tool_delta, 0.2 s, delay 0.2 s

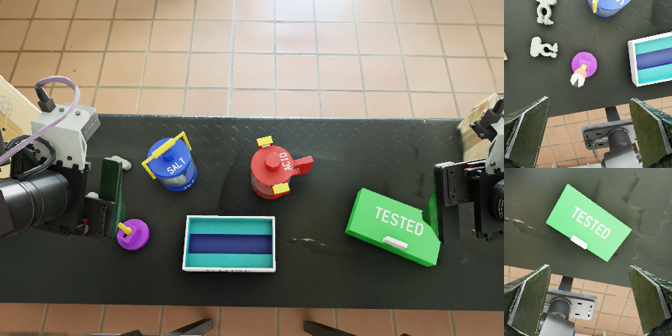R 301 467 126, -10 85 52, 98 0 19, 86. L -236 466 133, 11 86 50, 97 0 -22, 87. Camera 702, 0 93 38, 100 0 0

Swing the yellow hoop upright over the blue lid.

done
